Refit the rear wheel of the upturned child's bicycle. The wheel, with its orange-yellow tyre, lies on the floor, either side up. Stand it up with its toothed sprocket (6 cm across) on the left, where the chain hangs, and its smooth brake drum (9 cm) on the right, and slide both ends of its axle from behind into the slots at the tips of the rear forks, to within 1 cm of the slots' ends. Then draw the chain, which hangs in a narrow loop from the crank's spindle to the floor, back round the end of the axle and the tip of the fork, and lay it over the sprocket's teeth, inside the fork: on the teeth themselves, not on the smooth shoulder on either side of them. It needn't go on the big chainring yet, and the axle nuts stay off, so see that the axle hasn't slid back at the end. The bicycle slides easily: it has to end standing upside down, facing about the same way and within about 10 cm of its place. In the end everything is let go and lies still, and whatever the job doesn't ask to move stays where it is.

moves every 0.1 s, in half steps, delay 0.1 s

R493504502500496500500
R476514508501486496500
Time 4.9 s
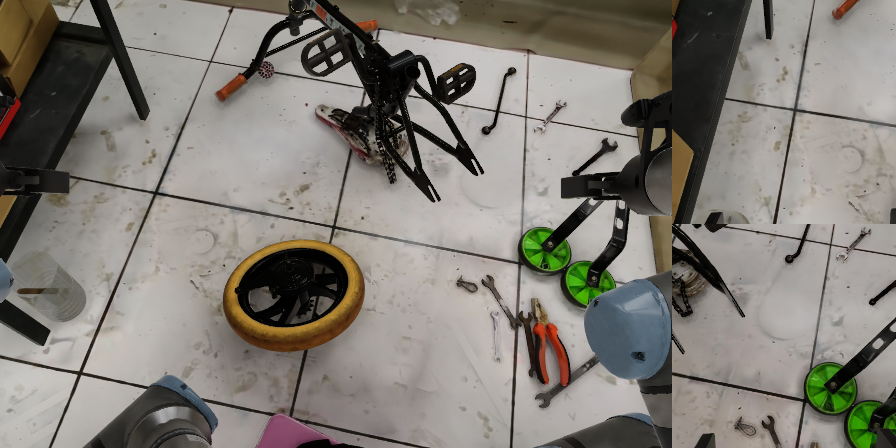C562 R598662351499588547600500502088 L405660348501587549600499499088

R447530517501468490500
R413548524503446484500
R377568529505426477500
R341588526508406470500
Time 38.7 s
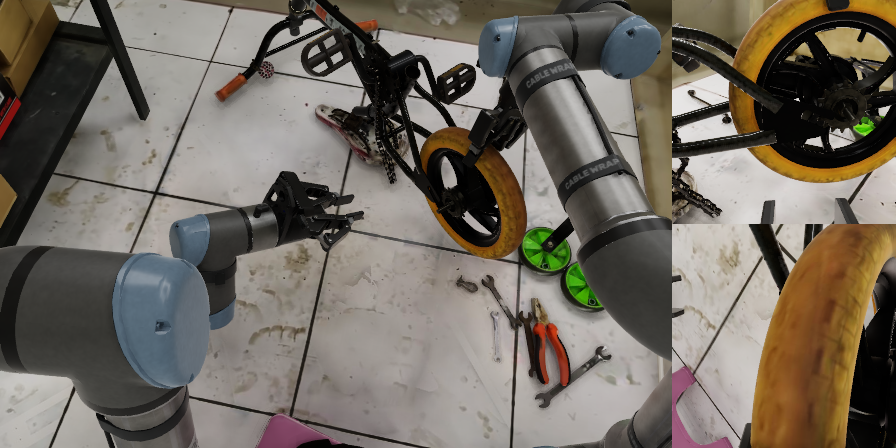C562 R568698385459581458572557539046 L518716373584535541544500410036

R495506506
R496504504
R496502502
hold
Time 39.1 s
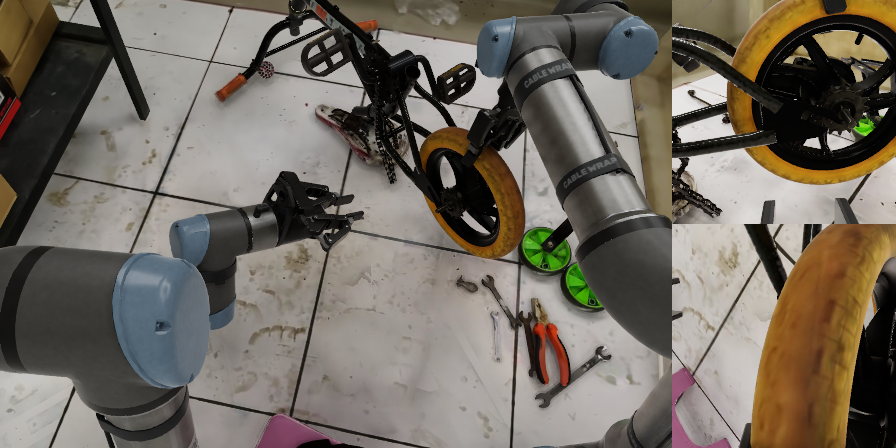C562 R567699385459581458572557539046 L518716373584535541544500410036

hold
R493500505
R490500508503500500490
R487500515
R484498521
R485498519
R487498520
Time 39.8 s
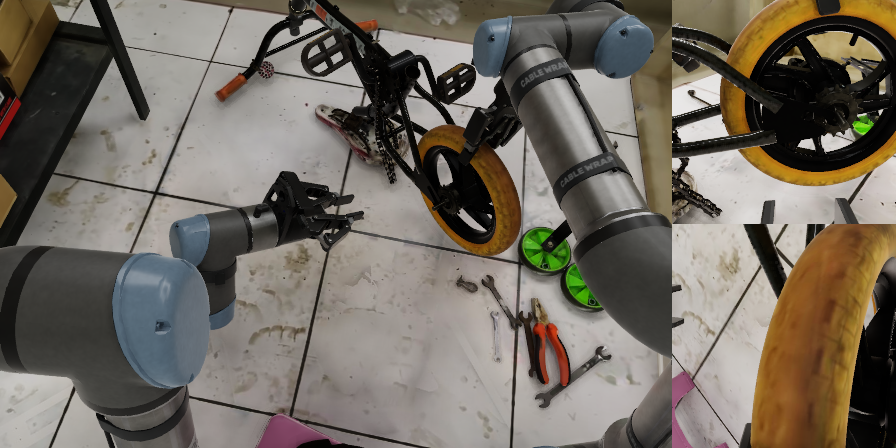C562 R566699387459581459572557540046 L518716373584535541544500410036

R487500520
R487500520
R487500518
R487500518
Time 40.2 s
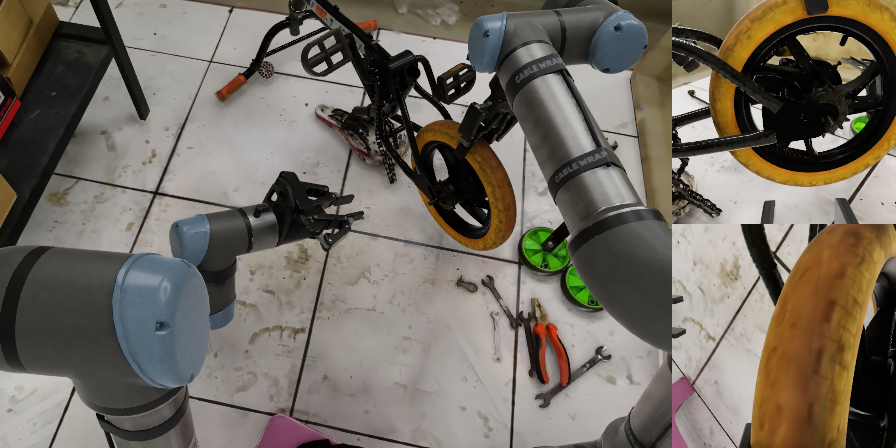C562 R564699389459581459572557540046 L518716373584535541544500410036

R488500516
R489500515
R489500515
R491500513
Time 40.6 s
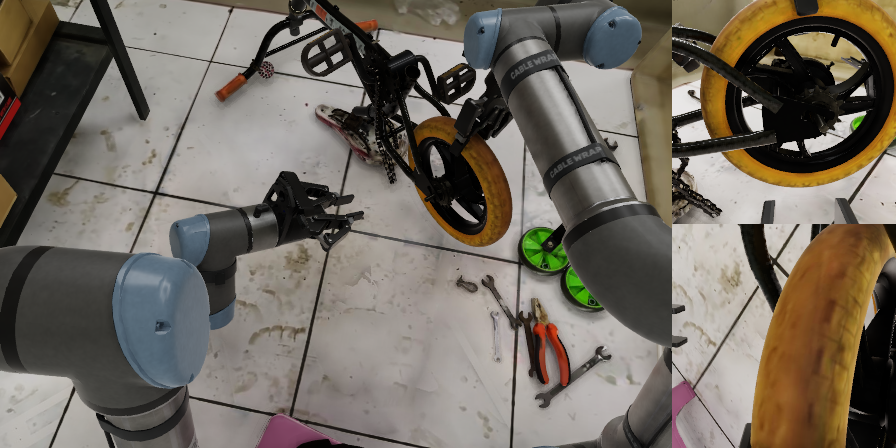C562 R562699391459581459572557540046 L518716373584535541544500410036

R492500512
R493500510
R493500510
R495500509
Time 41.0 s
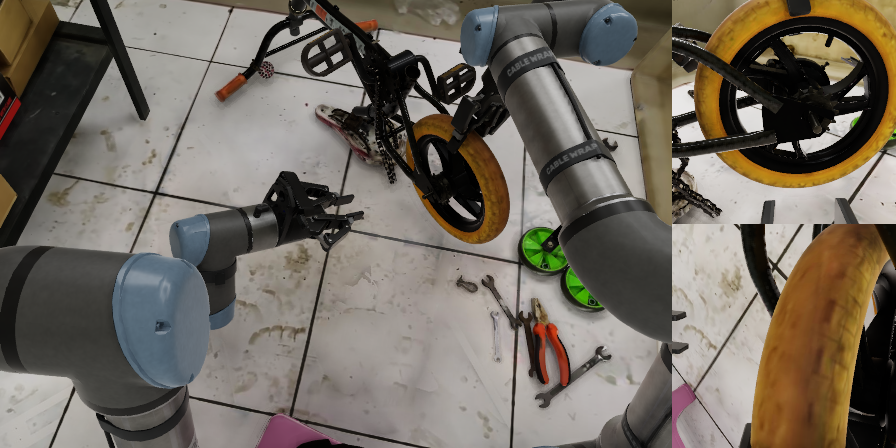C562 R561699393459581459572557540046 L518716373584535541544500410036

R495500509
R495500506
R495500506
R495500506
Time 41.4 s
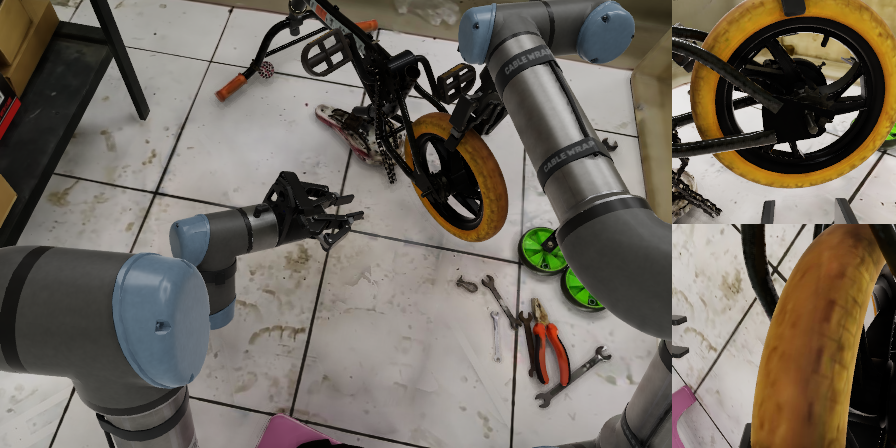C562 R561699394459581459572557540046 L518716373584535541544500410036

R495500506
R496498507
R496498507
R496498507
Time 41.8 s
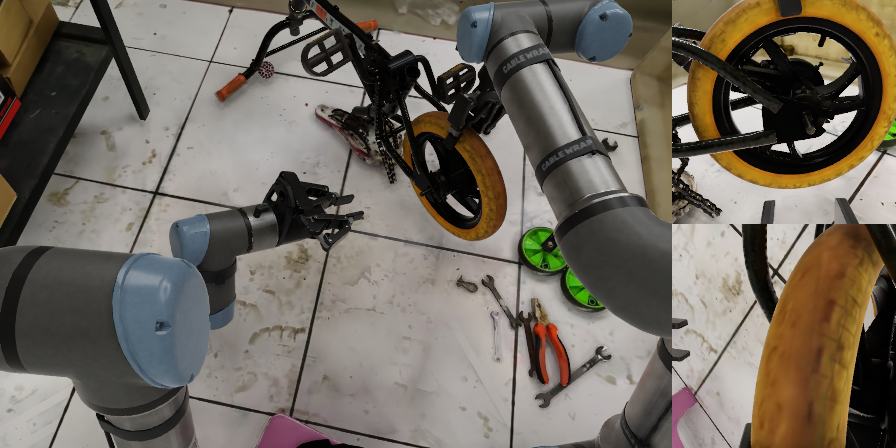C562 R560699395459581459572557540046 L518716373584535541544500410036

R496500507
R495500506
R496500504
R496500504
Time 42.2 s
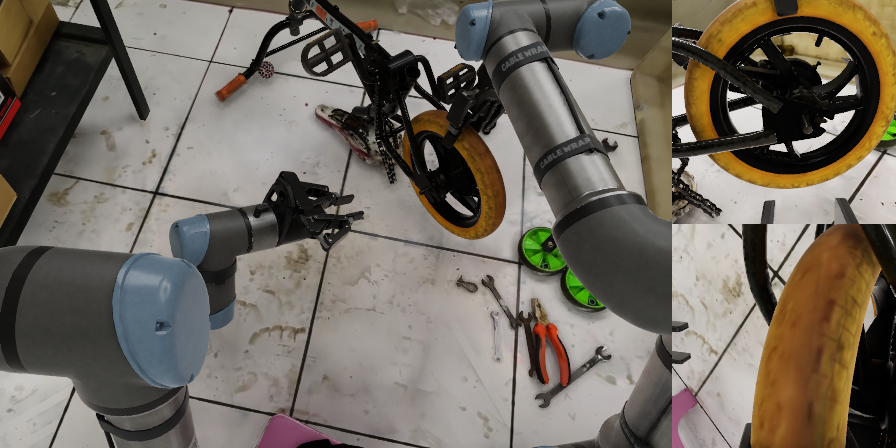C562 R560699395459581459572557540046 L518716373584535541544500410036

hold
hold
hold
hold
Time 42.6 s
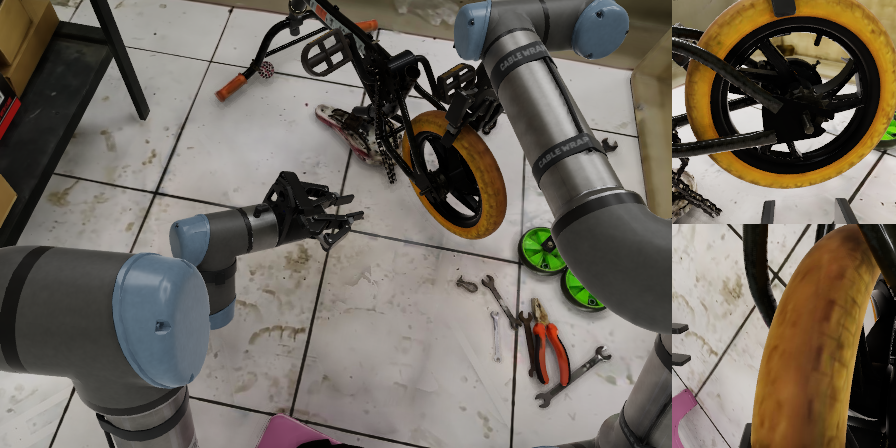C562 R559699396459581459572557540046 L518716373584535541544500410036

hold
R500498500500500500524 L502506510497500500500
R500498500500500500524 L505512521494500497500
R501498499500500500524 L507518531491498498500
R501500499500500500524 L507518531490498496500
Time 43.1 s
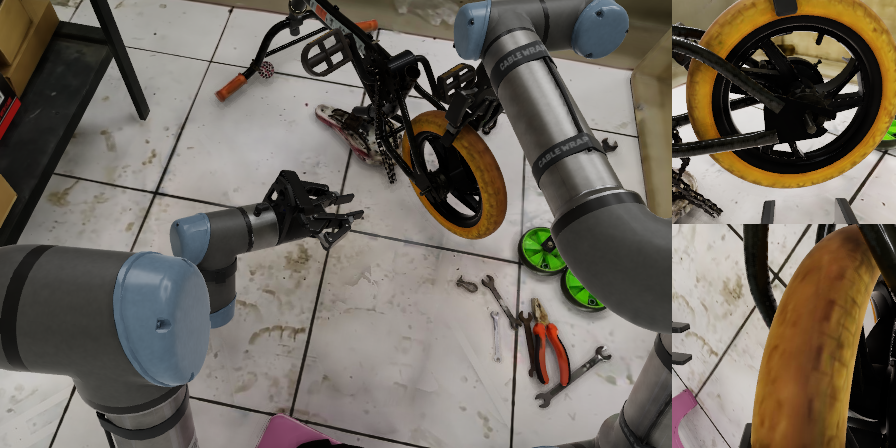C562 R559699396459581459572557540047 L519716374584535541544499410036

R501502499499498499521 L507520534490498496500
R503502497499498499505 L507522534488496495500
R503502497 L507524536488496495500
R503504500 L507522534488496495500
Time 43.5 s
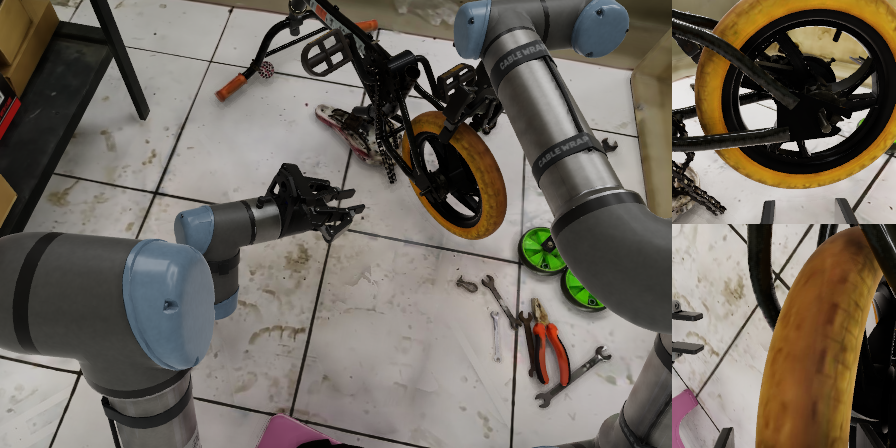C562 R559698396459581459572557540070 L519719378585535540545495411036

R504506498505500491500 L507522534490496496500
R506506500511500485500 L507522536488496495500
R507506498516500479500 L508524539487496496500
R507502498517500481500 L507520534490496496500
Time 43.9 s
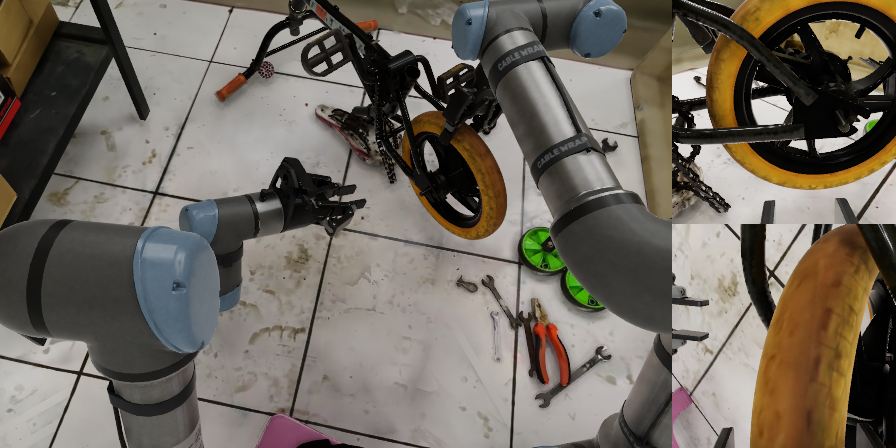C562 R559699396461583460573554541070 L520721382585535540546490412036

R507500498520500478500 L506522535489496498500
R507500498522500476500 L507522536488496495500
R508500497523500475500 L508524539487496496500
R507500498520500478500 L507522534490496496500
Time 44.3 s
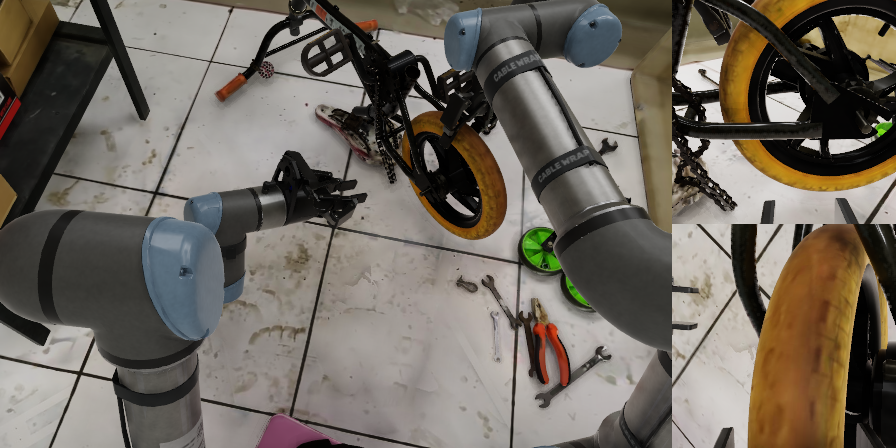C562 R560700395470589466578544545070 L521724387585536540547485413036

R507500498520500478500 L507522534488496495500
R507502498519500476500 L507524536488496495500
R508502497520498475500 L508524539487496496500
R507502498517498478500 L507522534490498496500
